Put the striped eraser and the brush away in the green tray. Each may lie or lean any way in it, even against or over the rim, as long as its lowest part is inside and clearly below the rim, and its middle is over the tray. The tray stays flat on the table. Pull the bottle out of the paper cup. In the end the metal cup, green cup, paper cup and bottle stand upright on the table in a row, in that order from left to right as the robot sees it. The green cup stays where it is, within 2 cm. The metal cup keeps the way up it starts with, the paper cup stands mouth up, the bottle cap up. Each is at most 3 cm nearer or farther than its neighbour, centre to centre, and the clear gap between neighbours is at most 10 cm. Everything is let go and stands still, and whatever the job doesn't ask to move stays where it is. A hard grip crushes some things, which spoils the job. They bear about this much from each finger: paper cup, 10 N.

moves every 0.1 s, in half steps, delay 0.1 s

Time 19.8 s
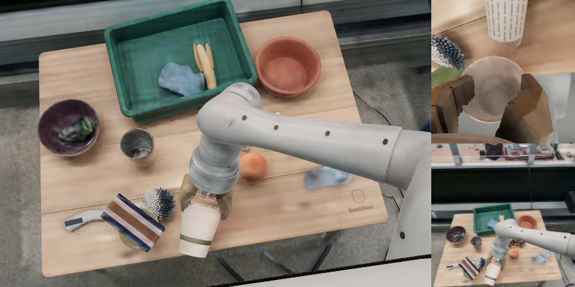C569 R498753310475591466597521486092e578641287

R502482500529478509500
R502482498529478511500
R504484498531480511500
R504484500531480509500
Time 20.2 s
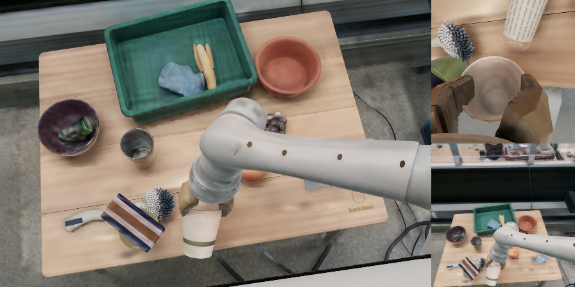C569 R497750310472594482595529507092e581635277

R504482500529478509500
R504482500529478509500
R504484498529478509500
R504484498529478509500
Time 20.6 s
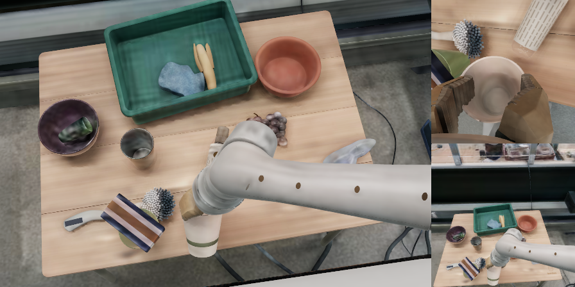C569 R497747310467595498590532529092e585630266

R504484498529480511500
R506484499529480511500
R506484499529480509500
R504484500529480509500
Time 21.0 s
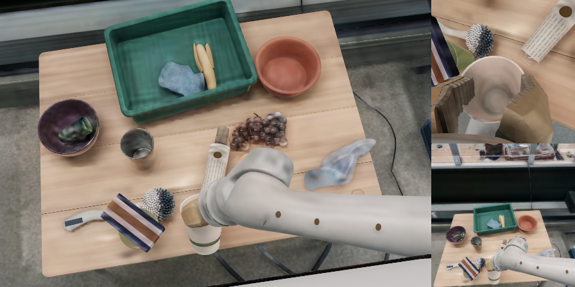C569 R497744310459591512582530549092e589626254

R504484498529478509500
R506484499529478509500
R506484499529480511500
R506492499516490505500
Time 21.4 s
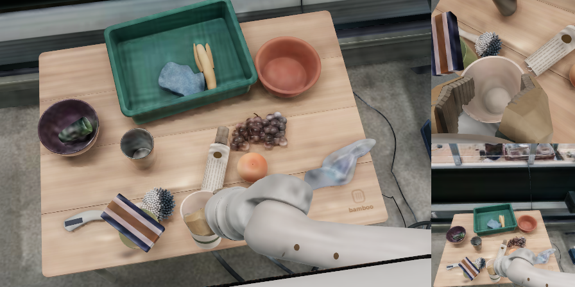C569 R497740310451584523571523566092e592625244

R506500499
hold
hold
R502504504506496503500e506506499
R503512512521484508500e519518492
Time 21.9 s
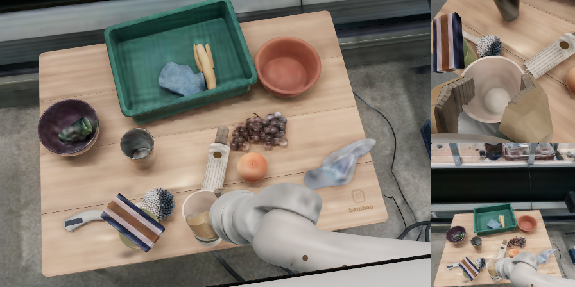C569 R497740311449582526568520570092e594627240

R507520511537474513500e532530483
R507524495543468514500e536536475
R504518476539468514500e534534475
R500512474525478510500e524524480
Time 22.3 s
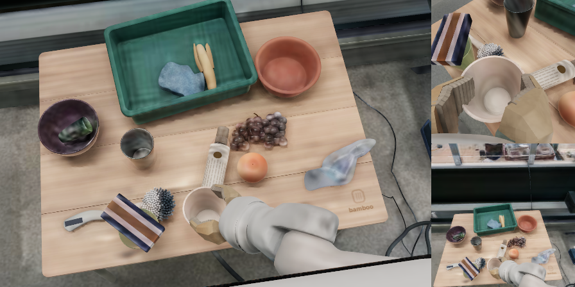C569 R497742311436569534551505586092e598630237

R505508486510494505500e511512491
R502502496
hold
hold
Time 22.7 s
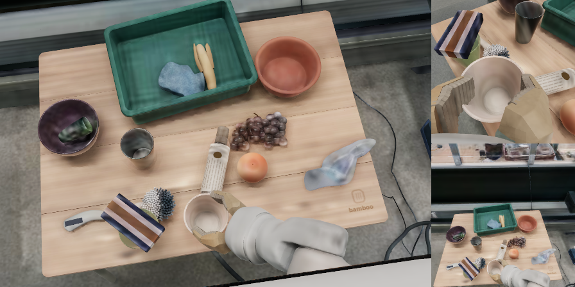C569 R497743309432564535546499589092e601633235

hold
R502506500
R502510500
R500512500
R500512502
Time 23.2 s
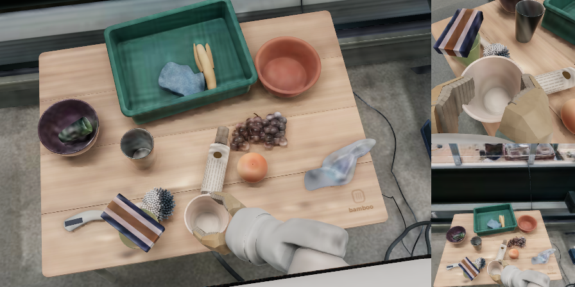C569 R497745308432564535546499589092e602635236

R500510502
R500508502
R500508502
R500508504
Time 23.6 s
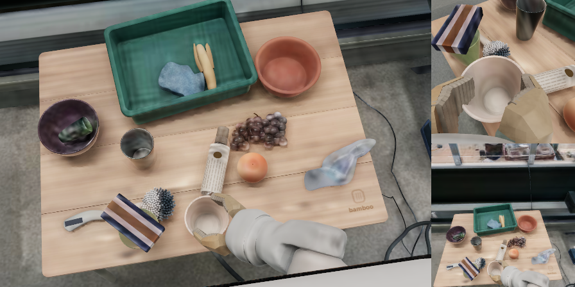C569 R497746308432564535546500589092e604638236

R500510502
R500510502
R500510502
R500508502
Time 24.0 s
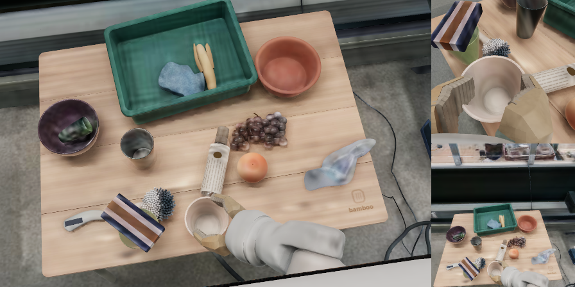C569 R497748309432564535546500589092e606641237

R502510502
R504508500
R504508498
R506508499
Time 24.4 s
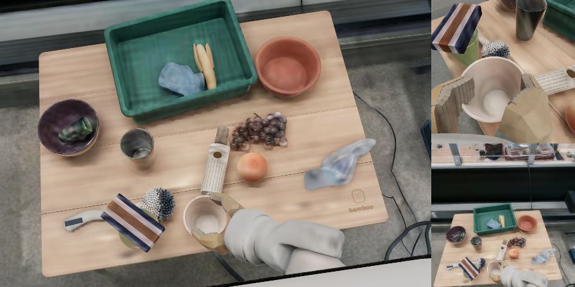C569 R497748309431563536546499589092e606643237

R506508499
R504508498
R506508499
R506508499
R504508498
R504508498498500498521
R504508498498500498521
R502504498498500498514
hold
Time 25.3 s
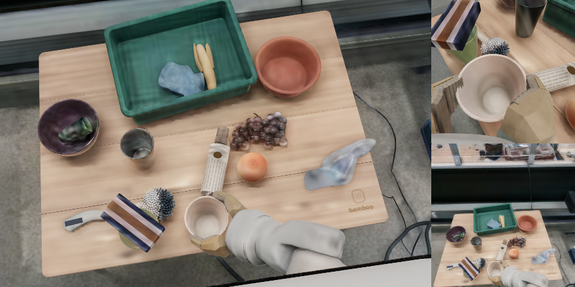C569 R497749309432564535546500589112e606642237

hold
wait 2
R515466491
R532432483
R531428509491508493500
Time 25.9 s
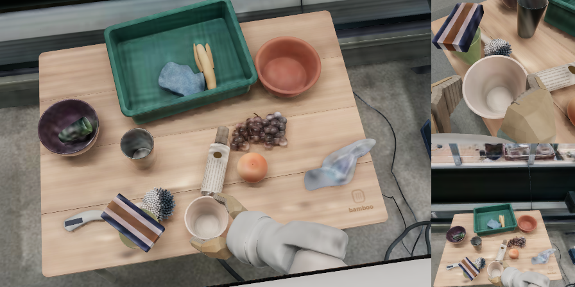C569 R499743306431563534546503589113e597630237

R519444534479516486500
R498450540477514484495e336356541
R493462528489506489495
R490464523493502489495
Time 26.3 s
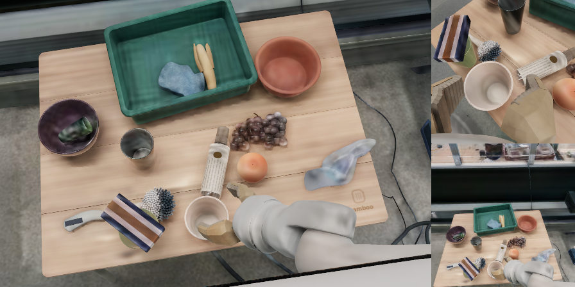C569 R503736311439573532557512581110e573603240

R496472520488508495495
R482476516498500498495
R485488507502496498495
R498498500500500500495
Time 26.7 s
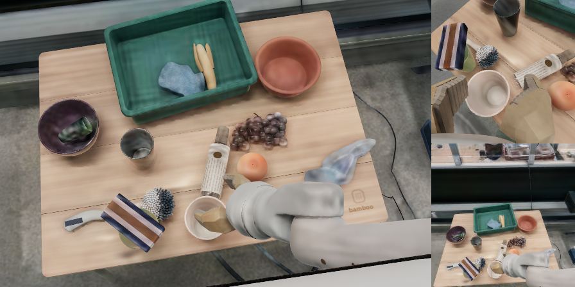C569 R502731314443576530560514579103e563595241

R500498500502498500495
R500500500500500500495
R500500502500500500495
R498498502500500500495
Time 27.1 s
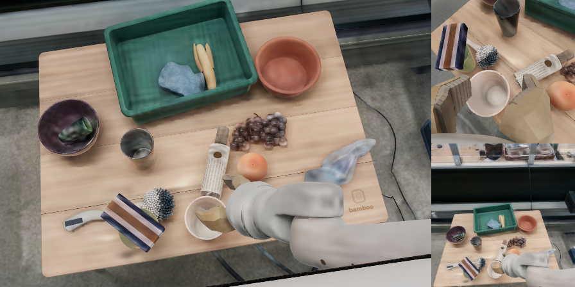C569 R502731314443576530560514579097e563595240

R500498500500500500495
R500500500500500500495
R500502500500500500495
R500500500500500500495
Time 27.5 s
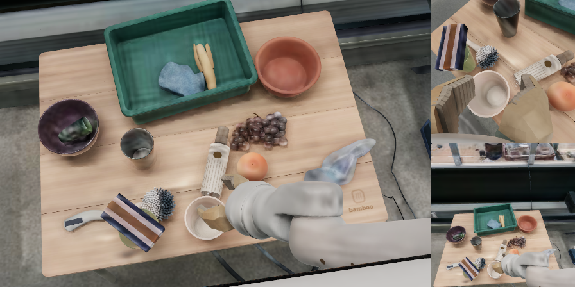C569 R502731314443576530560514579091e563595240

R500500500500500500495
hold
hold
hold
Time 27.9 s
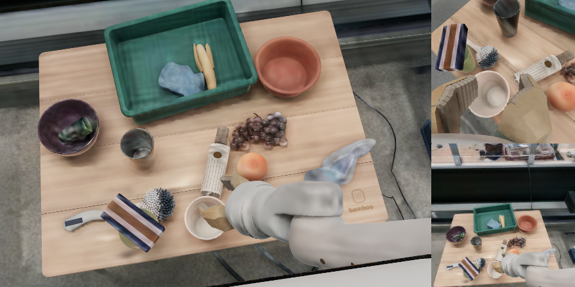C569 R502731314443576530560514579086e563595241

hold
R500500504e502502502
R499504516498506498500e501504512
R497512532494514497500e499508528
R492518545490520495500e498514544
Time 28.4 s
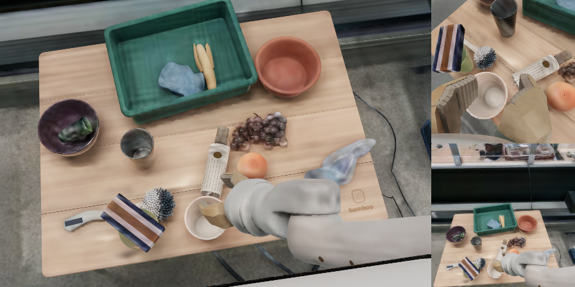C569 R502732316445577531562514577086e563596243

R493526554489524493500e499518556
R491530557485528493500e500526566
R495536558479532492500e501532574
R495542554475534492500e503538581
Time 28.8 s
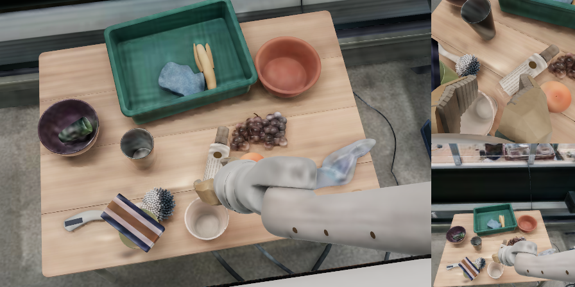C569 R501737328455583533576516562086e563600253

R496546546471536489500e504546585
R497550534465538491500e506554585
R498550522461538492500e508560585
R501548508459536492500e511566581
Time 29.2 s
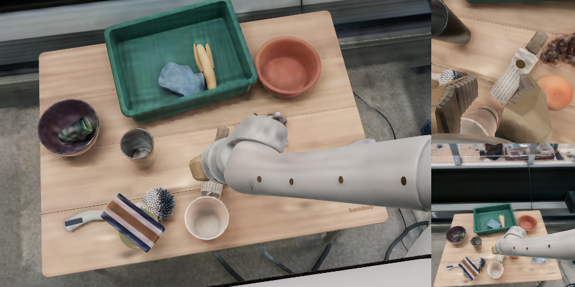C569 R502747336472594521592521532086e564611271

R498544496455534492500e511572577
R499538486452532494500e511574573
R498530480454528494500e512576567
R498522476454524496500e513576559
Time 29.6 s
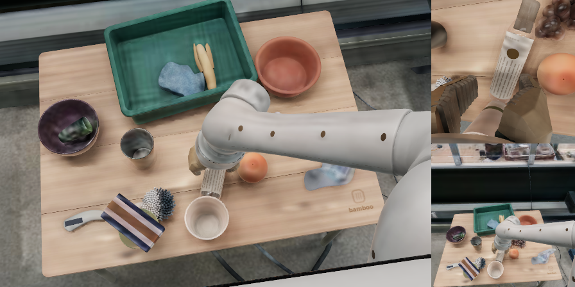C569 R502753335479598498598521507086e566622284

R496516474456520498500e513572551
R500512476460518498500e512568543
R500506478466514499500e511560535
R502502480472510501500e510548527
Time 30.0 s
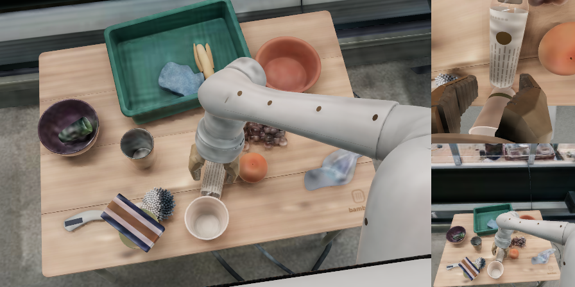C569 R502755329480593470598517486086e568636294

R501500486478508502500e506536519
R501500492488504501500e503522512
Re501510506
hold
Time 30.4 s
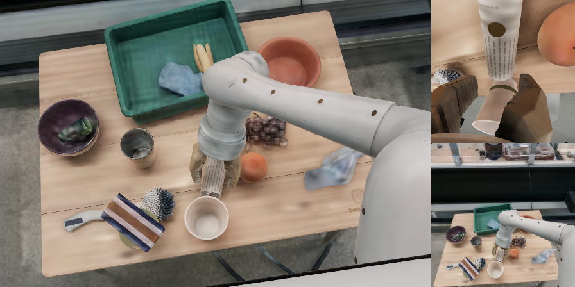C569 R502755327478590461597516482086e569642297

hold
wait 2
R500512502
R498524502
R496532502
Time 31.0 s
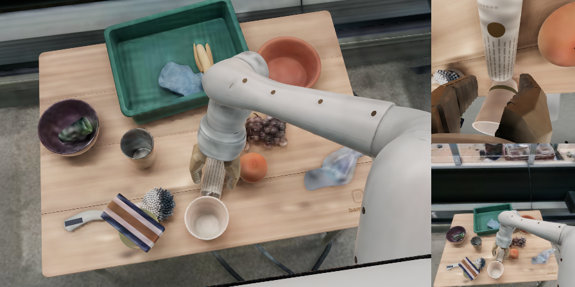C569 R502756327478590461597516481086e569643298

R494532501
R494528499
R494528499498500500500
R494530501
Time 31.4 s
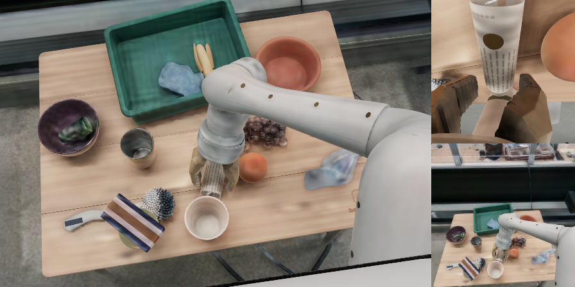C569 R502763327478589461597516481086e568647300

R492532503
R492532501
R494528501
R496520502
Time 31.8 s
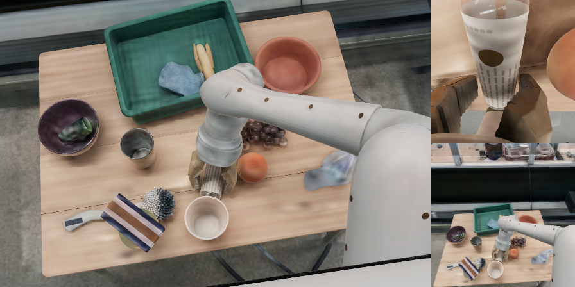C569 R501768327478589460597516481086e568650303

R498516502
R498510502500500500460
R498504500500500500460
R498502502500500500460
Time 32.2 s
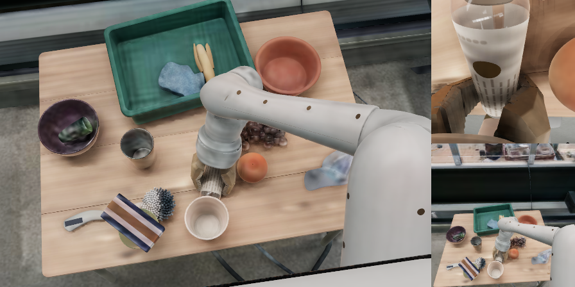C569 R501770327478589460597515481063e567651304

R498500502500500500460
R498500500500500500460
R498502500500500500460
R498502500500500500460
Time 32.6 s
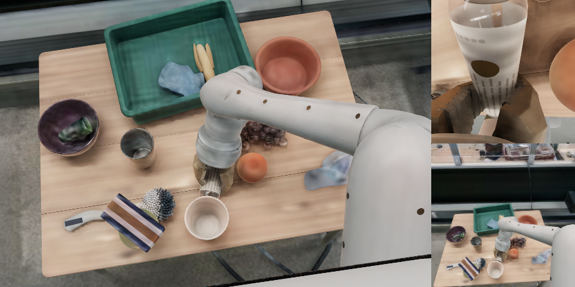C569 R501770328478589460597515481049e567651304

hold
R489470507
R478440516
R482412516
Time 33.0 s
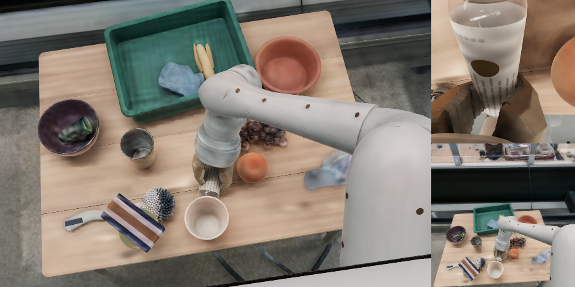C569 R500767328478589460597515480049e567650303

R491400507
R508418501516494503490
R518442498528490507490
R529452491532488505490
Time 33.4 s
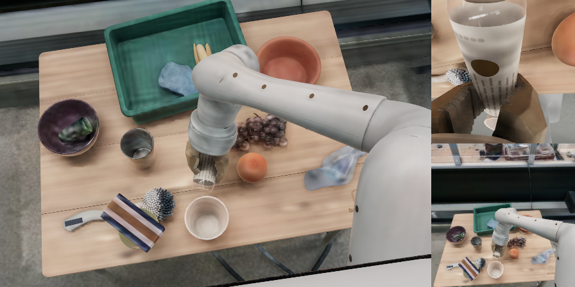C569 R499751329477592467597519486049e568638295

R527452490532488507490
R527450490534488507490
R529452491534490507490
R529452491532488507490
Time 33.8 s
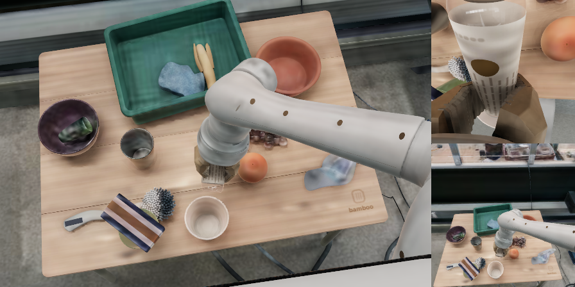C569 R503743327475595484597525498049e575629281

R529452491532488505490
R527452490532488505490
R529450489532488507490
R531452489532490507490
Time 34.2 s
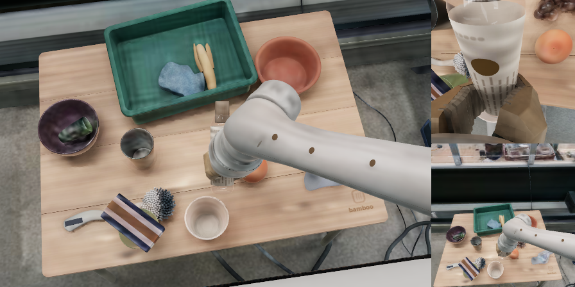C569 R507734325470596503595529514048e580619262

R531454491532490505490
R529454489532490505490
R529454489532490507490
R525470492520496504490
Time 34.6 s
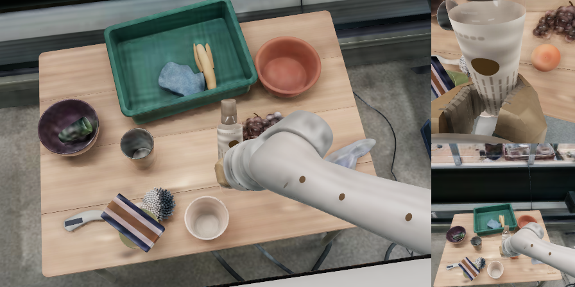C569 R511724324463590523591529531048e582612242

R514490495
hold
hold
hold
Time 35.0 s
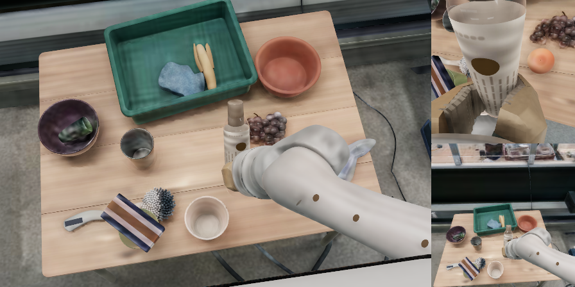C569 R513723323463589526591528531048e583612235

R504504500500498500490e504504500
R516522501502494502490e520518502
R528548501506488505490e542540502
R540570498509484509490e564564498
R545586490513482513490e579586487
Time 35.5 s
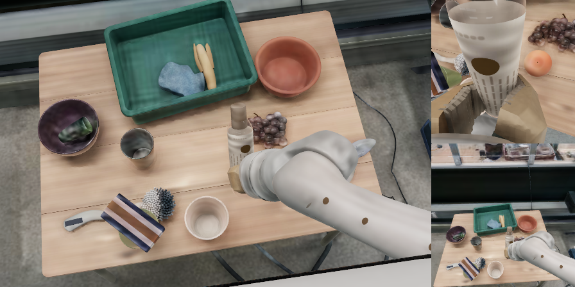C569 R517731324459587527586528541048e590619234

R546594482516482518490e591608472
R540596476522482518490e597626452
R533588473530484521490e594644432
R523576472536486521490e584654411
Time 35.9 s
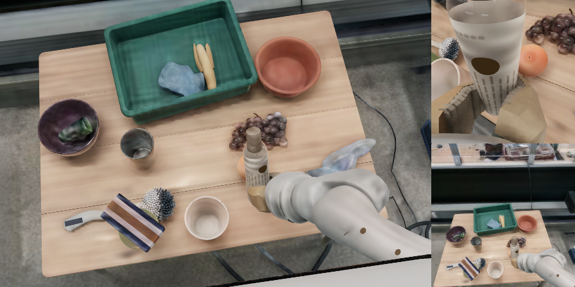C569 R525748321445576534575528560048e606641226

R516560473540490520490e570660396
R508542477543494516490e550660386
R506526480543500514490e531652384
R503512486543502510490e514636391
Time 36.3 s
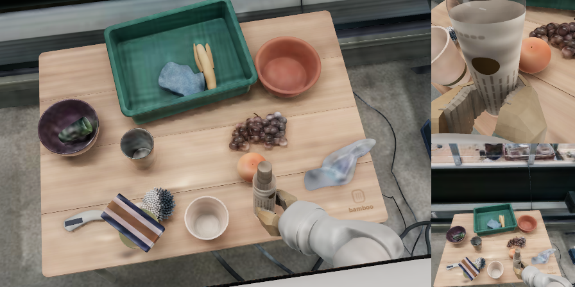C569 R527757317436559549568515571048e617667209

R505502490537504507490e500614406
R503496492528506505490e495586427
R502496496516504503490e494552455
R500498498506502503490e496524482
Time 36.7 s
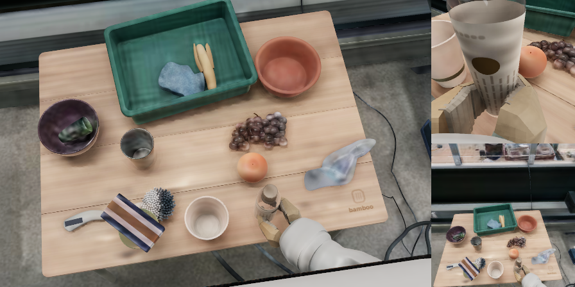C569 R528757316435544562569500572048e618687193

hold
hold
hold
hold
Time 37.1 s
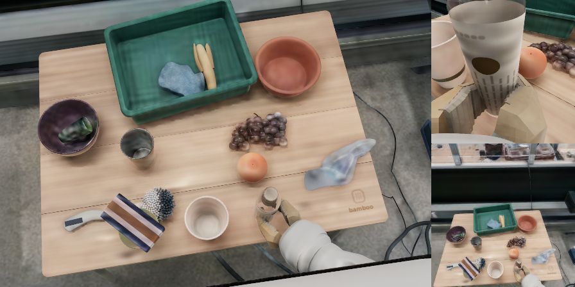C569 R527757316435542563570500572047e618690191

R500504500
R500510500
R500512500
R500512500
R500512502
R500512502
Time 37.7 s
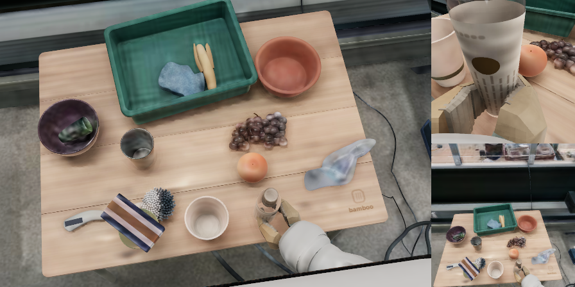C569 R528759316435542564570500571047e618691191

R500512500
R498512500
R498512500
R498510500
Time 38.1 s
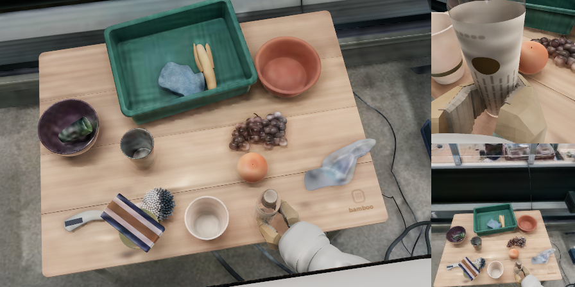C569 R528761316435542564570500571047e618693191

R500510500
R500512502
R500512502
R498508500
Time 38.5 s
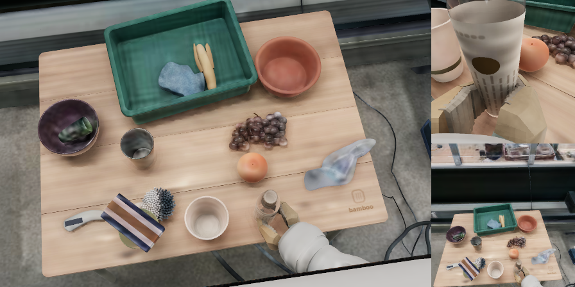C569 R528763316435542564570500571047e618694192

R498504500
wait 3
R498504500
R500506500
R500504500500500500540
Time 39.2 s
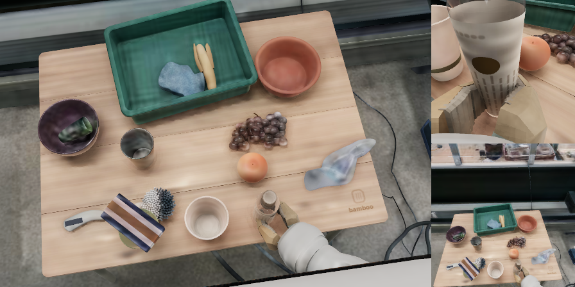C569 R528763316435542564570499572047e618695192

R500504500500500500540
R500502498500500500538
R500500500500500500518
hold
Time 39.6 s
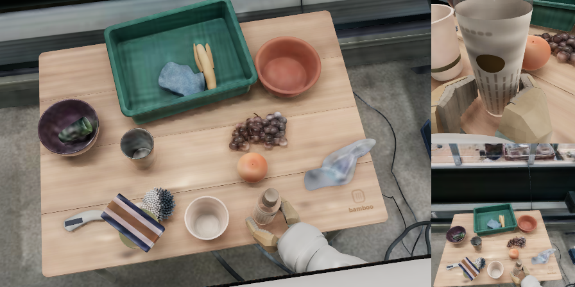C569 R528764316435542564570500571089e618694192

hold
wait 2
R516464483
R531428469
R547412464500502498510
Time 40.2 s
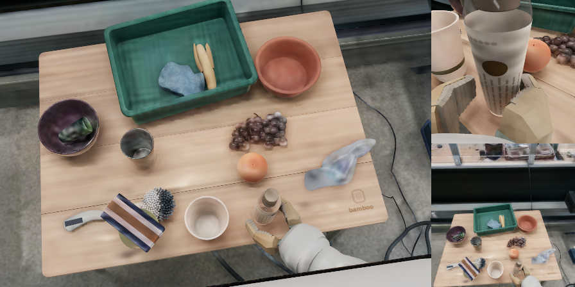C569 R529759314434541563569500572090e617691189

R548412462500502498510
R548412462500502498506
R546412462
R548412462
